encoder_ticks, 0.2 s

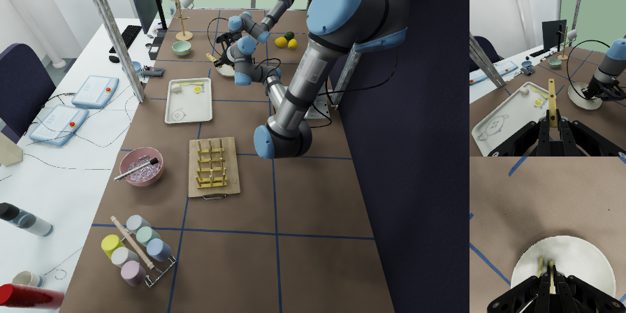R joints 36 -75 99 -75 114 -70, 421 -308 18, 0 0 -100, 73 68 0, 8. L joints -29 -127 -99 -131 -90 -26, 494 -23 247, 47 -58 -66, -77 -63 0, 18. Camera 357 1109 1015, 3 -57 -82, -100 -4 -1
2453,1197,3169,1196,3340,1255,8,1714,604,917,555,1028,1748,18

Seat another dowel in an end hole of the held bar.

2455,1196,3180,1185,3342,1253,0,1714,604,917,555,1028,1748,0
